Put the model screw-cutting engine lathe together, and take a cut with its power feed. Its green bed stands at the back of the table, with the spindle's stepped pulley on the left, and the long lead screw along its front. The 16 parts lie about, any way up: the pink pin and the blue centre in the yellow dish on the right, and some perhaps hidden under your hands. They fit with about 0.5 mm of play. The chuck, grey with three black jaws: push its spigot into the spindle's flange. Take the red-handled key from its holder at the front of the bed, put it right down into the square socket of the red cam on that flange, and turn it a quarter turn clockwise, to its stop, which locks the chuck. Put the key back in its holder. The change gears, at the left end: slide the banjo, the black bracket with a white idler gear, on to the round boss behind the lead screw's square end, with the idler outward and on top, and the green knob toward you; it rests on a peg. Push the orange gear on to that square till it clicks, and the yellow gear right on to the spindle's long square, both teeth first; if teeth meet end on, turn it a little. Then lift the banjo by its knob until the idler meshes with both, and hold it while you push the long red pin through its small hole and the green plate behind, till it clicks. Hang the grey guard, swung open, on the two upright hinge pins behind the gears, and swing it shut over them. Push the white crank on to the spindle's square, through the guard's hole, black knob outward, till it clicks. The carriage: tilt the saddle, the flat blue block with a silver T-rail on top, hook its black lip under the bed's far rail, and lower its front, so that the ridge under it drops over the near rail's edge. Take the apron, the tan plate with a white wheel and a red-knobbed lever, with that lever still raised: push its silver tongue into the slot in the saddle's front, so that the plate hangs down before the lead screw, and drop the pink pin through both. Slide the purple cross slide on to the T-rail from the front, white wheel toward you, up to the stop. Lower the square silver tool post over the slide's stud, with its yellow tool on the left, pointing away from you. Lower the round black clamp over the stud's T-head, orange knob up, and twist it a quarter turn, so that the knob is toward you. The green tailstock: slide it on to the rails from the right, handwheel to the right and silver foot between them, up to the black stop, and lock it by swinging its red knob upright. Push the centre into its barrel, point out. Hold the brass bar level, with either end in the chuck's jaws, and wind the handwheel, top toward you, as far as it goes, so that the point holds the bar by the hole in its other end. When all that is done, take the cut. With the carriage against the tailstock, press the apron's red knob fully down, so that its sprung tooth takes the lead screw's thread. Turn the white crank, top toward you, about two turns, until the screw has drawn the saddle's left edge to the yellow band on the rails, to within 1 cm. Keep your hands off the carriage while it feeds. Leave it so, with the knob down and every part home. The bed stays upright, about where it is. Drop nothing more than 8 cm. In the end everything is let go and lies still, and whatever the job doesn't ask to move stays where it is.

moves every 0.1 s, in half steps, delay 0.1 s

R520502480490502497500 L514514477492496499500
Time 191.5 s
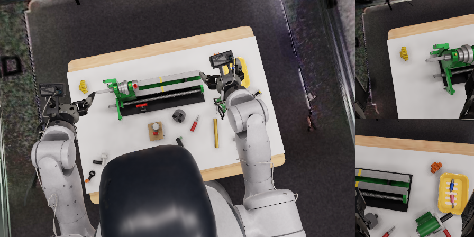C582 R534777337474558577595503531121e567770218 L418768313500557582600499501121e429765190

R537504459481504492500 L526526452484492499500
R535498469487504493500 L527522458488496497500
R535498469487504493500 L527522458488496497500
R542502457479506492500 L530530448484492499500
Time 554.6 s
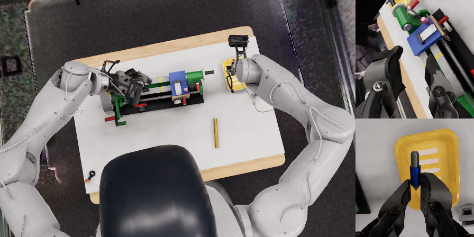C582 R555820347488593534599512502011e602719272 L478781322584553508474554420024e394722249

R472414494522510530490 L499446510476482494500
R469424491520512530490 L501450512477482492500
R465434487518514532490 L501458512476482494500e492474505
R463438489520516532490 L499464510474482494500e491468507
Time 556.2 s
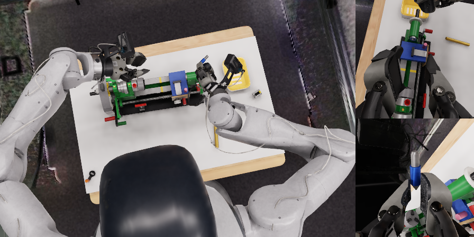C582 R518783341476548584552580470011e605732261 L477762332585549517530482406024e391711252

R425516480490530519490 L497510514476480496500
R431524482489532517490e404584502 L499512512474482496500
R433536483487532515490e396584492 L499518512474482496500
R439550481483534513490 L499522512474482496500
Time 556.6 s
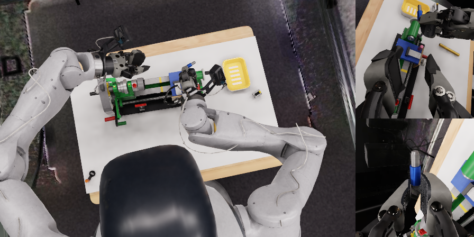C582 R506786338491550586534583456011e589746263 L477764335584550520541464416024e392711253

R447560482481532509490 L499530508476482496500
R451564486481528507490 L500534506478484496500
R465550489486518505490e426538476 L500526502484490497500
R475548492486516501490e436534469 L500524502486490497500
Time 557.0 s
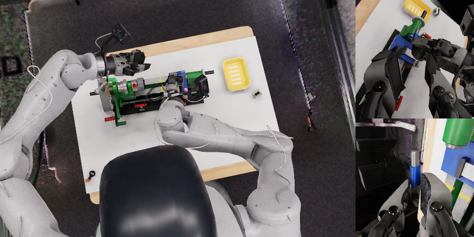C582 R497797336506559580519578441011e570756262 L477769336583551522549450429024e394713253

R483558491484518501490 L500526502484490497500
R483554491486514501490 L500526502486492497500
R487542493488512501490 L498522502490492499500
R492530495492508499490e462514477 L498516500492494499500
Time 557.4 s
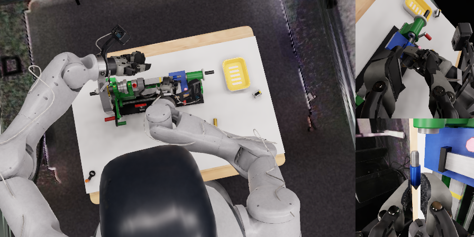C582 R494807335514566574512573432011e560761258 L477773337583551523553443437024e396715254

R502516498e480516472 L500518500492496499500
R508512495 L500522502492494499500
R512506497 L500522500492494499500
R512502501 L500520500492496497500
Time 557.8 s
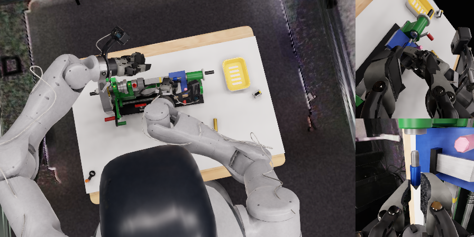C582 R494810335515568572511571430011e557763254 L477776338582552523555439443024e397716254

R514504501e500510480 L500518500492496497500
R514504501e496512476 L500516500492494499500
R510508495496504502490 L500516500492494499500
R504504496 L502512498
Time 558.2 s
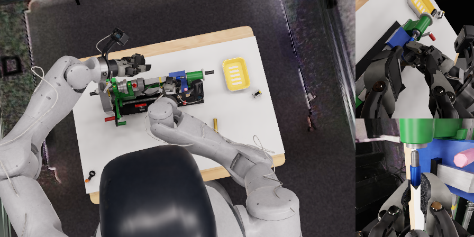C582 R497810336516568572511571430011e558764252 L477780338582552524556435448024e398718254

L500508500
hold
hold
hold
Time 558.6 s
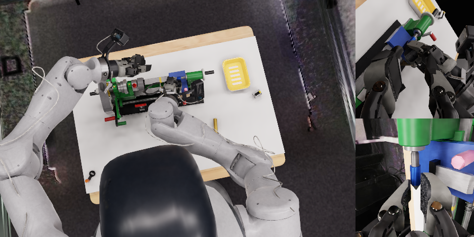C582 R498810335516568571510570430011e557764251 L477781338582552524556435449024e398719254

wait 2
R502498500502500502490
R504498502504502502490
R508498505
R510500503e497508482
R512502503e496510476
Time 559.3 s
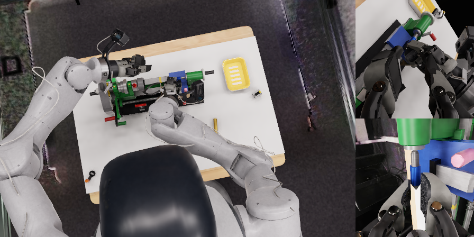C582 R498810336516568572509572431011e558764251 L477781338582552524556435449024e398719254

R508504499
R508500501
R510498503
R512500503e499506482
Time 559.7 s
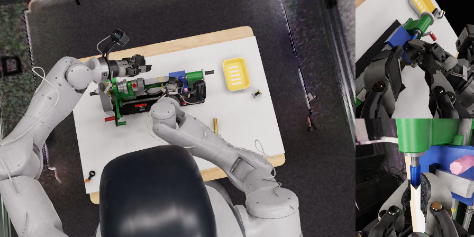C582 R499810336516568572509571431011e557766248 L477781338582552524556435449024e398719254

R514500503e496508478
R500500500
R500500500
hold
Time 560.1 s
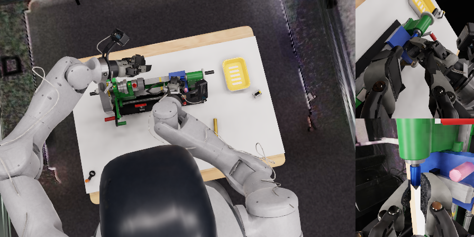C582 R501810336516568572509571431011e557767245 L477781338582552524556435449024e398719254

hold
R506500500
R508500501
R508500503
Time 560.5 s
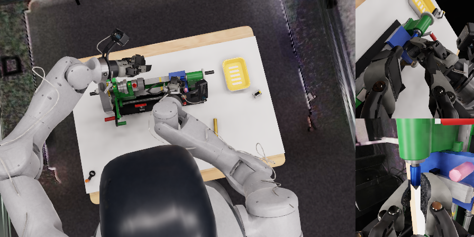C582 R501810336516568572509572431011e557767245 L477781338582552524556435449024e398719254

R508500503e493506483
R508500501e491506481
R504500498
R504500500
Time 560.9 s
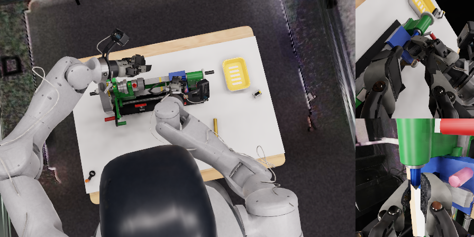C582 R502810336516568572509572431011e557767243 L477781338582552524556435449024e398719254

hold
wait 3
R502500500500500498514
R502500500500500498508
R502500500500500500505
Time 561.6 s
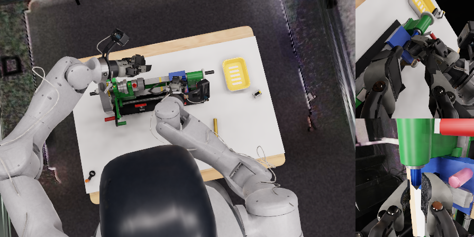C582 R503810336516568572509572431016e557767243 L477781338582552524556435449024e398719254

hold
hold
hold
hold
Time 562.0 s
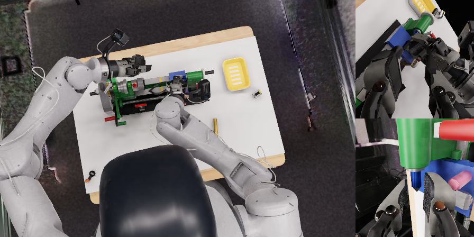C582 R503810336517567572509572431019e557768243 L477781338582552524556435449024e398718254

hold
R496498498 L490510473497504510500
R496496498 L480522446497508518500
R498496496 L473526436496512522500
R498498496 L483516461497508514500
R498498496e485506481 L485514463499506514500
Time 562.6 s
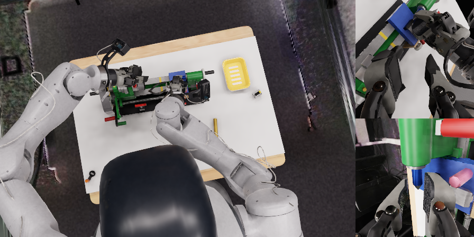C582 R503809336516567572509572431019e557768242 L473785329577561518560439448024e393716251

R498498496e482506476 L478522448500506520500
R495500492 L473526436498508522500
R494498496 L483514459499506512500
R496496498 L483514459501504514500
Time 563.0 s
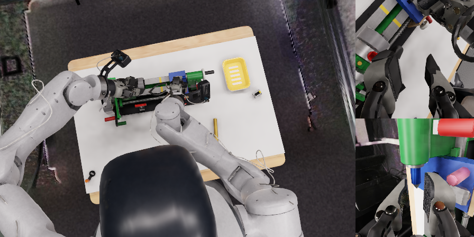C582 R503809335516568572509571431019e555768239 L469790319569571514565447446024e387713247

R498494496 L476522446500504520500
R498494496e485504481 L477526434500508520500
R498496496e482504478 L485516459501506512500e484500481
R495500494 L483514459501504512500e482502476
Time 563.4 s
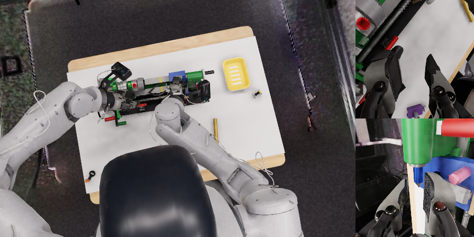C582 R503808335516567572510572431019e554769238 L465794309561579512569455444024e383711243

R494498496 L478522448503502516500
R496496496 L477526434501504518500
R498496496 L486518455499504512500
R498496496 L484516455501504512500
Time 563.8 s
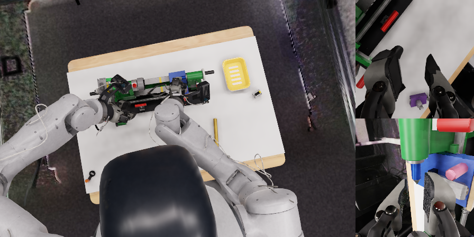C582 R502808334516568572509571431019e553769236 L461798299552585512573464442024e379711238

R498496496e485502485 L476522448505504516500
R496496496e483502483 L475526434503504518500
R495498494 L485516457501502510500
R496496496 L488516455503504508500
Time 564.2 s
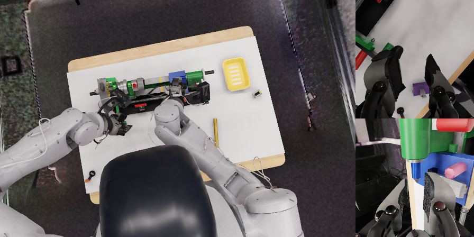C582 R502807333516568572509571431019e551769234 L456802289542590513575473440024e376710234

R498496498 L478524446505504514500
R498496496 L476530430501504516500
R498496498 L486518455501502510500
R496496498 L486516455501502508500e490508473
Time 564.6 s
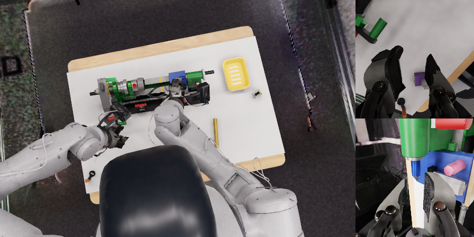C582 R502807333516568572509571431019e551770233 L452807279534593514576482437024e374709230

R496496496e487502487 L478522444503502510500e487508467
R496494496e487502485 L476528430503502512500
R496498494 L488518453501502508500
R496496496 L488518453500502506500
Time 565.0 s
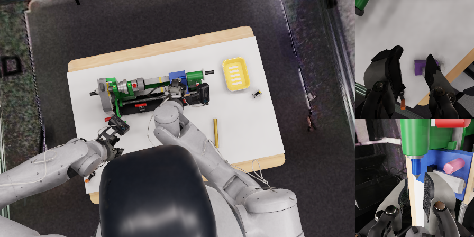C582 R502806332516568572509571431019e550770232 L448811269527595516576489436024e371710225

R498496496 L478522446503502510500
R498496496 L476528428501502512500
R498496498 L488518453502502506500
R496496498 L489516457502502504500
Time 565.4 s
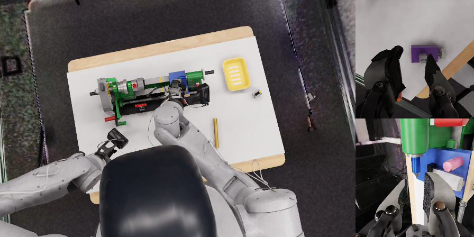C582 R502806331516568572509571431019e550770231 L444815259521596518576496435024e370711221

R496496496 L483518457502500506500
R496496496 L484520451500500506500
R496496496 L489514463
R496496498e489500489 L493512467500500504500
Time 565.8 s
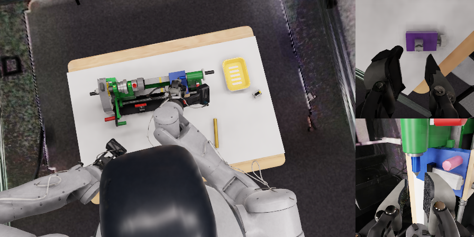C582 R502805331516568572509571431019e549770231 L441818252517597520576500435024e369711218

R496498498e489500489 L494508479
R496500496 L501510490
R498498498 L502512498
R498496498 L502516500
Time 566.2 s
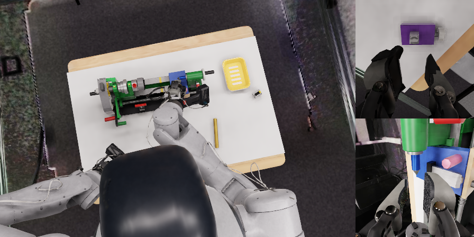C582 R502805330516568572509571431019e548770229 L440821248515597519576501435024e369712217

R498496498 L502516502
R498496498 L502514502
R498496498 L502514502e502514498
L502510502e502510496
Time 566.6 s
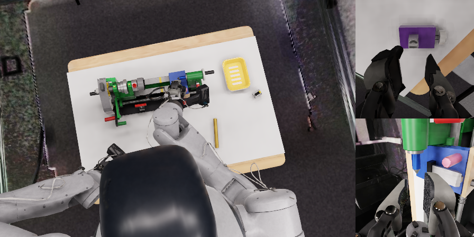C582 R501804330516568572509571431019e548770229 L440824249515597519576501435024e370714218

L502504500
hold
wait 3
L500506502
L500510504
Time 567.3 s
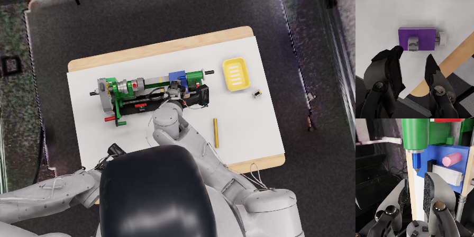C582 R501804330516568572509572431019e548770229 L441825249515597519576501435024e371715218

L500514506
L502514506
L502508502
L502508502
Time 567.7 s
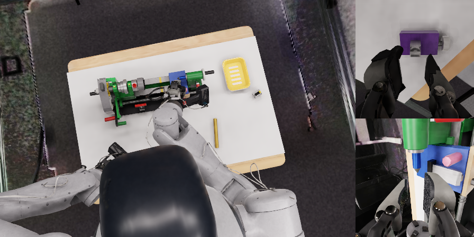C582 R501804330516568572509572431019e548770229 L441827250515597519576501435024e371717219

L502512502
L502514504502502500500
L502512502
L502512502
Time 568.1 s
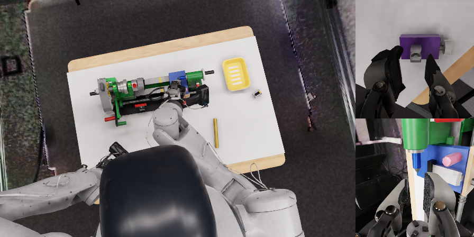C582 R501804330516568572509572431019e548770229 L441829251515597520575502434024e372718220

L502514500
L502514500
L502510500
L502510502
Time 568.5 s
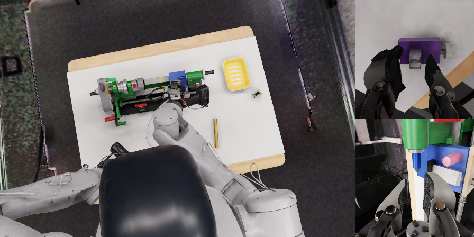C582 R501804330516568572509572431019e548770229 L441832251515597520575502434024e373720221

L502510502
L502510502
L502510502
L500506502
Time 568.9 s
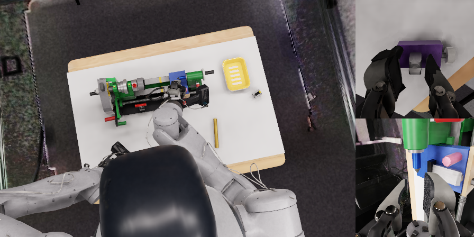C582 R501804330516568572509572431019e548770229 L442834251515597520575502434024e374721222

hold
hold
hold
L500500500500500498476
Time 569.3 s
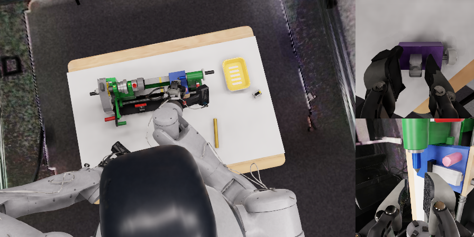C582 R501804330516568572509572431019e548770229 L442834252515597520575502434024e374721222

L500500500500500498476
L498500500500498500486
L500500500500500500486
L500500500500500500486
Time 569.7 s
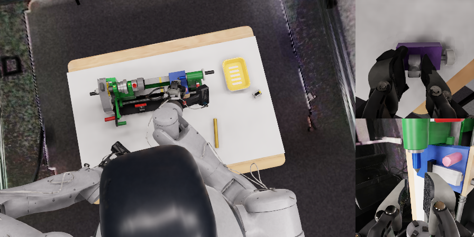C582 R501804330516568572509572431019e548770229 L442834252516597520575501434014e374721222

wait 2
L498486500
L498470500
L502462502
L502460502
L500476502
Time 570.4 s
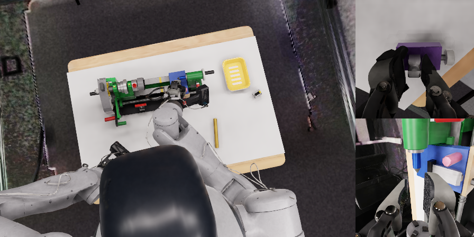C582 R501804330516568572509572431019e548770229 L442829251516597520575501434014e372718221

L500492504
hold
hold
R507492489504498504500 L522494522500508500490
R514482475505494510500 L545488542500514500490
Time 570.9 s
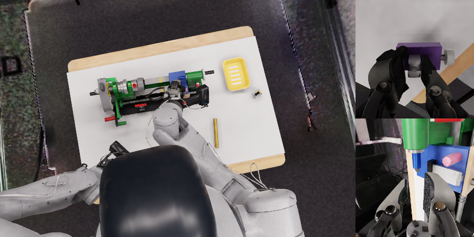C582 R501804330515567572509572431019e549770228 L443827252516597519575501434014e372717221

R521482470505492510500 L554484554502516500490
R525486466505492512500 L552486552500516500490
R527486462505494512500 L552486552500516500490
R529488462505494510500 L552486552502516500490
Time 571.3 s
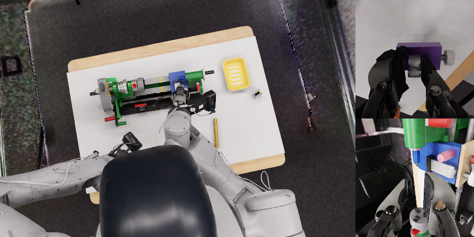C582 R504799324506565576505575435019e558770221 L453824261518597516567500426014e378719231

R531492458507492513500 L552486552502516500490
R536496451507492513500 L552486552500516500490
R538500449503492510500 L552486552502516498490e535512537
R538500447503492510500 L552486552502516498490e537512535
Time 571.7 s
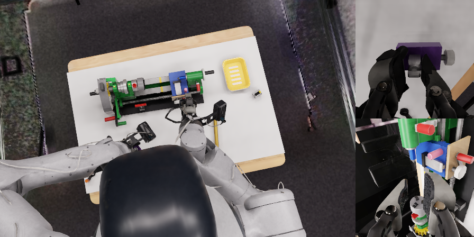C582 R510797315495561579501579439019e572768212 L463822270520597514557500418014e385721241

R538500447505494510500 L552488550500516500490
R538506447505494508500 L552486550500516500490
R536508449505492508500 L552484552502514500490
R536508451503492508500e564448453 L552486552502514500490
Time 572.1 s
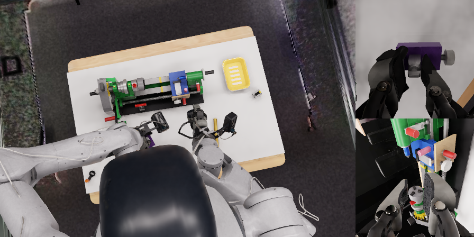C582 R516796305486557581496581442019e587760203 L474820280522597511547500412014e394722249

R534510453503492508500e556446456 L552486550500516500490
R529510458503494508500 L552486552500516500490
R527512462504494506500 L552486554502516500490e552506528
R525510466504494506500 L550486552502514500490e552506524
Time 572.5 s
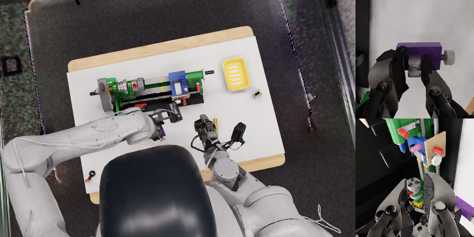C582 R522797297478553582492583445019e598751196 L485817290523597508536499407014e404722256

R520514472502494506500 L552488550500514498490
R516516477502494506500 L554488549500516500490
R516516481502496504500 L552486552500514500490
R513516483502496502500 L546486548500512500490
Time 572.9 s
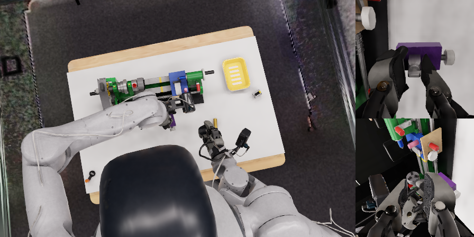C582 R525798292472549583489584447019e604744194 L496815299524597505525499403014e416722261

R511514487502496504500 L539488543502510500490
R509512491 L533490535502510500490
R509510493 L528492526500508500490
R506506495500498502500 L520494524500506500490
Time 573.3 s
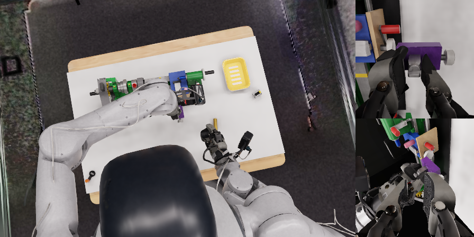C582 R526800289470547583488584447019e606741193 L503813306524597503517499401014e426721264

R504504496 L513494517
R506506495502498500500 L505496516
R507506493 L501498516
R507510493500498502500 L499498516
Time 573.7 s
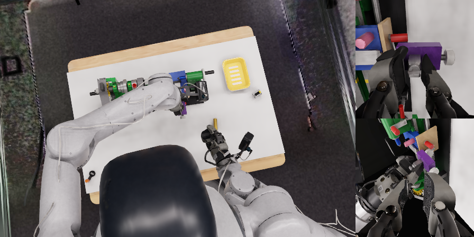C582 R527800288468546583487584448019e607740193 L505813310524597502514499401014e431721265

R506508495 L499498516
R508508495502498502500 L499496516
R507506493 L499496516
R504508494 L501498510
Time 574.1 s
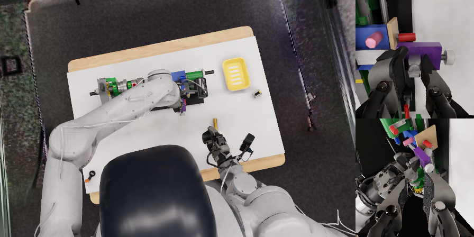C582 R528801287466544583486585449019e608738193 L505813312524597502515499401014e432721265

R502504498 L502498506
hold
hold
hold
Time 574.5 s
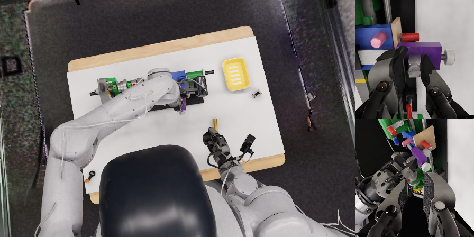C582 R528802287466545583486585449019e608738193 L505813313524597502515499401014e433721265

hold
L500498504502500498490
L500496506506500496490
L497498508
L498500506
L495502508
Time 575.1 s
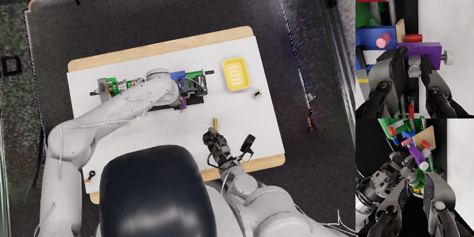C582 R528802286466545583486585449019e608738193 L505812314526596505515501401014e432721265

L497500510
L497500512
L497500514
L497500516
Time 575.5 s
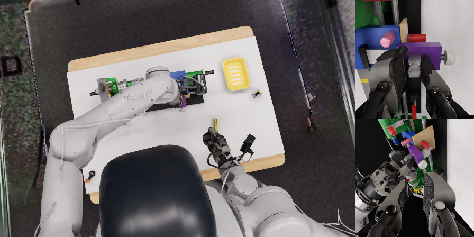C582 R528802286466545583486585449019e608738193 L504812316526596505514501401014e433721265

L497500518
L497498512
L499498512
L499500514
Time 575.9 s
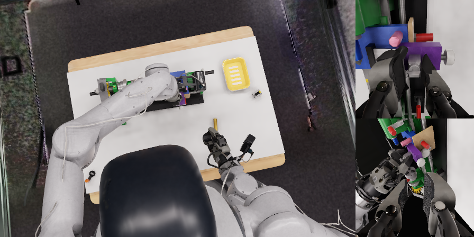C582 R528802286466545583486585449019e608738193 L504812318526596505515501401014e435720265

L497500512
L497498512
L499498514
L499500514
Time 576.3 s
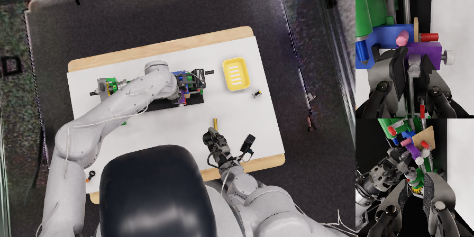C582 R528802286466545583486585449019e608738193 L503812321526596505515501401014e436720265

L497500514
L497500514
L499500512
L499500512
